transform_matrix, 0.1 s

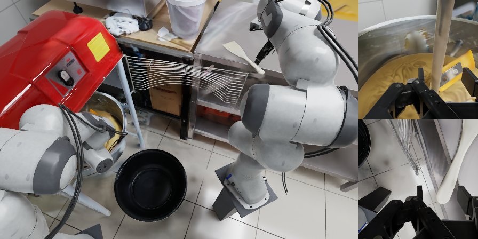R 339 -605 995, 20 9 -98, 42 -91 0, 50. L 506 257 715, 89 27 -38, 29 -96 -1, 55. Camera -186 27 1598, 51 -23 -83, -41 -91 0
right matrix: 0.887 0.416 0.202 0.339 0.407 -0.909 0.087 -0.605 0.220 0.005 -0.976 0.995; gripper: 0.050
left matrix: 0.360 0.293 0.886 0.506 0.105 -0.956 0.273 0.257 0.927 -0.005 -0.375 0.715; gripper: 0.055

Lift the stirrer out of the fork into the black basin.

right matrix: 0.928 0.286 0.238 0.342 0.278 -0.958 0.066 -0.615 0.247 0.005 -0.969 0.992; gripper: 0.051
left matrix: 0.360 0.287 0.888 0.531 0.104 -0.958 0.267 0.255 0.927 -0.004 -0.375 0.693; gripper: 0.054
